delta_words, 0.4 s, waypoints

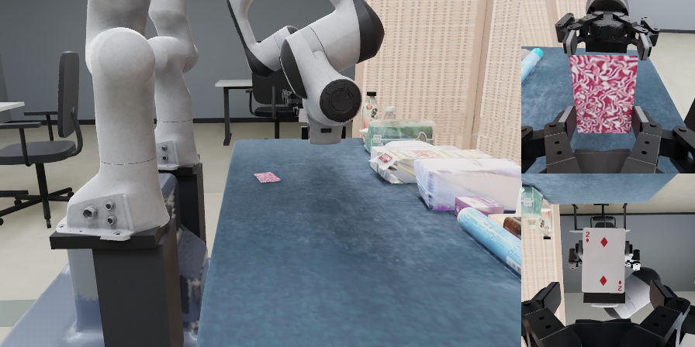R 125 116 1024, -1 11 99, -100 1 -1, 85. L 126 149 1111, 0 37 -93, -100 -3 -1, 53. Camera 366, 0 28 96, 100 1 0

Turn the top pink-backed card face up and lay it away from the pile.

R right 2 down 3 away 17 tipaway 4 L right 2 up 2 near 19 tipnear 5 tipright 1 close 40
